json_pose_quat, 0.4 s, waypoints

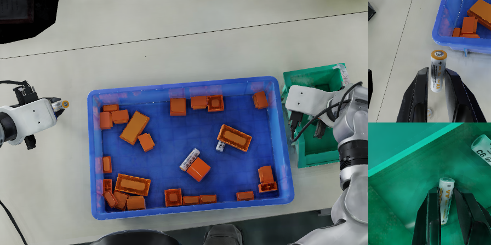R 303 -329 16, 14 10 -98, 92 -37 10, 14. L 347 164 101, 45 -61 -65, -89 -24 -39, 14. Camera 75 -42 932, 26 -2 -97, -9 -100 0
{"right": {"position": [0.303, -0.329, 0.016], "rotation": [0.000, 0.824, 0.560, 0.088], "gripper": 0.014}, "left": {"position": [0.347, 0.164, 0.101], "rotation": [0.082, 0.671, -0.611, 0.412], "gripper": 0.014}}

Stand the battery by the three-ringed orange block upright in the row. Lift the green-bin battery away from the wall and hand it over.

{"right": {"position": [0.301, -0.330, 0.031], "rotation": [0.000, 0.824, 0.560, 0.082], "gripper": 0.000}, "left": {"position": [0.359, 0.200, 0.105], "rotation": [0.119, 0.713, -0.465, 0.510], "gripper": 0.000}}
